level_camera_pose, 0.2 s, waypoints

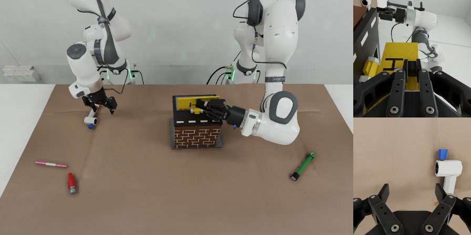R -344 793 631, 2 100 -3, -99 2 16, 84. L 93 602 518, -92 -5 38, -2 -99 -16, 17. Camera 876, 1 80 60, 100 -1 0
R414698408502600497401502516084 L523650379408495538498401484017

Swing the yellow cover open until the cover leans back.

R414698408501600497401502516084 L523653378408490539501402479000
